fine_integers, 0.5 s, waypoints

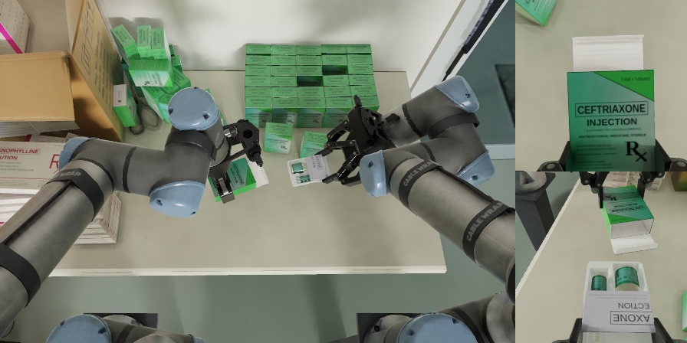R 373 -145 142, -14 70 -70, 98 19 0, 60. L 348 80 118, 3 -8 -100, -93 -37 0, 68. Camera -16 12 965, 42 -1 -91, 0 -100 1
37315,-14466,14160,-15569,-18906,-6496,5997,34813,8016,11811,25534,-17414,1060,6767

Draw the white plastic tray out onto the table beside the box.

35289,-26462,10160,-14313,-21734,-4433,2020,34808,5516,9311,30216,-7699,1319,2715
